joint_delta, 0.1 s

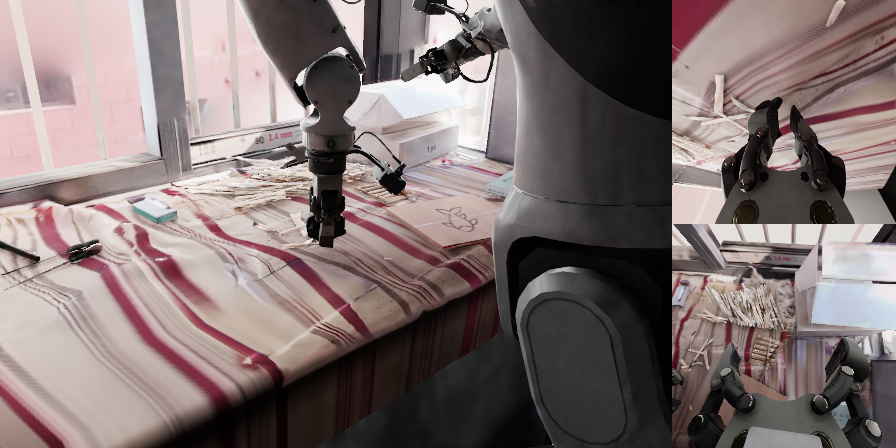R joints -89 -80 94 -127 -76 -3 63, 459 -243 224, 82 13 -56, 14 -99 -3, 121. L joints -8 -75 48 -95 39 -24 -34, 320 113 26, 0 1 -100, -85 53 0, 10. Camera -286 621 397, 69 -60 -40, -65 -76 1

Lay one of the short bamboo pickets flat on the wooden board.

L499530440532424472447508
